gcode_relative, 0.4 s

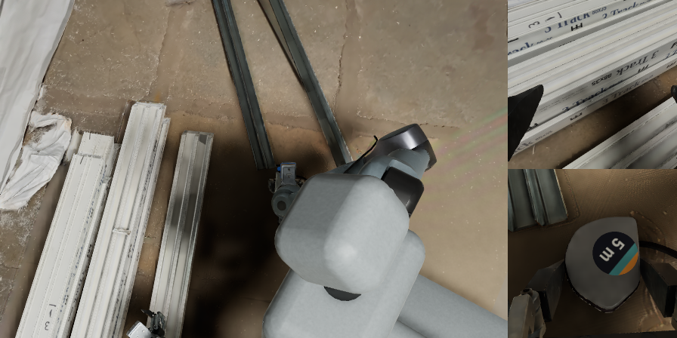R 300 -428 23, 27 -51 -82, -88 -48 1, 63. L 422 204 228, 81 -13 -57, -16 -99 0, 101. Camera -6 314 1836, 21 -36 -91, -87 -49 0

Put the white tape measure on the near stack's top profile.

T1 G91 G1 X23.9 Y13.5 Z53.0 A0.1 B0.0 C5.7 S22.6
